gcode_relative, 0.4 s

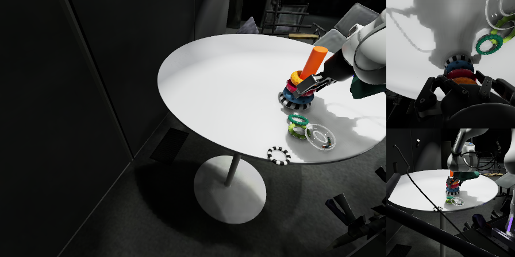R 573 -19 56, 42 -1 -91, 3 100 0, 86. Camera 265 536 423, 62 -29 -73, -42 -91 1

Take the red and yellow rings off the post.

G91 G1 X-4.2 Y0.3 Z57.6 A0.0 B0.0 C0.0 S72.1
